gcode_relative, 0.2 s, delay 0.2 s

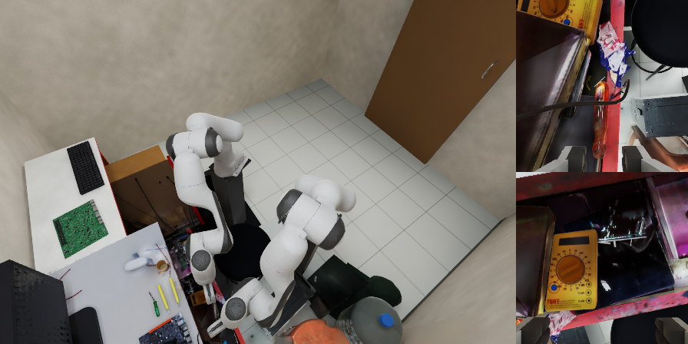R 540 89 212, 7 -5 -100, -53 -85 0, 76. L 583 262 184, 8 -12 -99, -95 29 -12, 26. Camera 624 441 1429, -46 -36 -81, -62 78 0

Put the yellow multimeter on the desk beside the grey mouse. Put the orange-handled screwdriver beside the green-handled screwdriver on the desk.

T1 G91 G1 X0.0 Y0.0 Z0.0 A0.0 B0.0 C0.0 S78.0
T2 G91 G1 X-0.5 Y0.0 Z-0.2 A0.0 B0.0 C0.0 S26.5
